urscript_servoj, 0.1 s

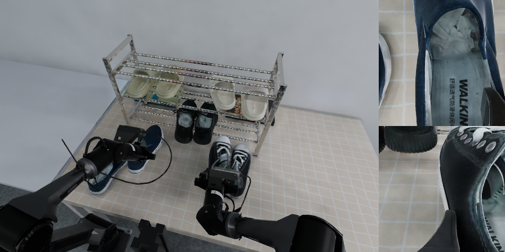R joints 72 103 -49 94 -59 -50, 284 -24 123, 90 2 -44, 4 -100 5, 70. L joints -7 64 -39 -2 35 -5, 282 267 142, 54 -7 -84, -3 -100 6, 10. Camera -96 -20 789, 65 18 -74, 27 -96 0
servoj([1.2518, 1.7985, -0.8569, 1.6448, -1.0287, -0.8642]) # right
rq_move(75) # right
servoj([-0.1256, 1.1186, -0.6853, -0.0263, 0.6039, -0.0878]) # left
rq_move(228) # left

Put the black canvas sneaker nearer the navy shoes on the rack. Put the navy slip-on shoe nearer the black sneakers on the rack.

servoj([1.2531, 1.7841, -0.8625, 1.6357, -1.0624, -0.8722]) # right
rq_move(180) # right
servoj([-0.1230, 1.1052, -0.7036, -0.0337, 0.5905, -0.0819]) # left
rq_move(255) # left
